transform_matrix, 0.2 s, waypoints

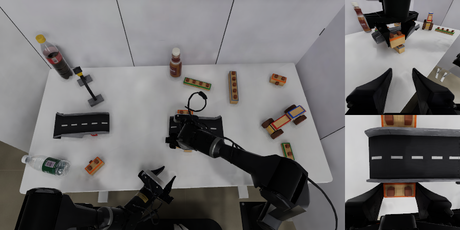R 258 -40 62, 21 0 -98, -7 -100 -2, 63. L 143 28 53, 66 -58 -47, -66 -75 -1, 47. Camera 2 13 852, 43 -1 -90, -2 -100 0
right matrix: 0.974 -0.074 0.214 0.258 -0.076 -0.997 0.004 -0.040 0.213 -0.020 -0.977 0.062; gripper: 0.063
left matrix: 0.345 -0.662 0.665 0.143 -0.319 -0.749 -0.581 0.028 0.883 -0.011 -0.470 0.053; gripper: 0.047

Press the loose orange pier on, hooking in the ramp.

right matrix: 0.975 -0.060 0.212 0.257 -0.063 -0.998 0.006 -0.041 0.211 -0.019 -0.977 0.060; gripper: 0.051
left matrix: 0.346 -0.660 0.667 0.144 -0.317 -0.751 -0.579 0.028 0.883 -0.011 -0.469 0.054; gripper: 0.048
